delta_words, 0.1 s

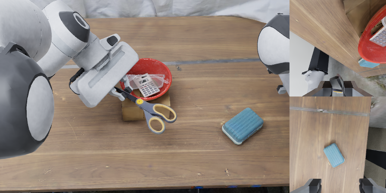R 322 581 462, 0 100 -1, 13 -1 -99, 50. L -53 668 482, 64 62 -44, 57 -1 82, 14. Camera 874, 0 82 57, 100 0 0

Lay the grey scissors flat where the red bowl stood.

R up 3 near 4 tipaway 0 open 1 L left 40 down 6 away 11 tipnear 1 cw 11 close 14
